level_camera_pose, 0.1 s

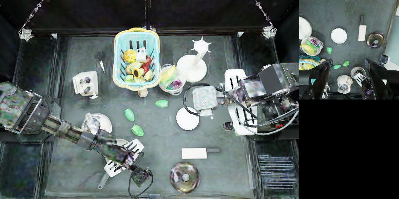R 202 556 144, -9 100 0, 5 0 -100, 61. L -94 864 48, -7 100 4, 73 3 68, 33. Camera 910, 1 95 31, 100 -1 0
R551639286491600500505500400061 L477716262493600504573503568033

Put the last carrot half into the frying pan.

L475719263490599505573504569000
